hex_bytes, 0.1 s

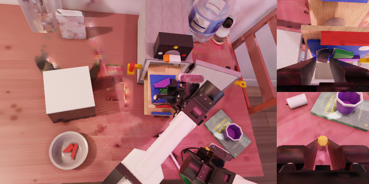R 371 795 122, 35 71 61, 87 0 -50, 19. L 235 687 317, -3 72 69, -100 0 -4, 26. Camera 847, 14 91 39, 99 -15 0

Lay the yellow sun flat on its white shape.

800800800800800800E1D7CF8037AE800800800B6E
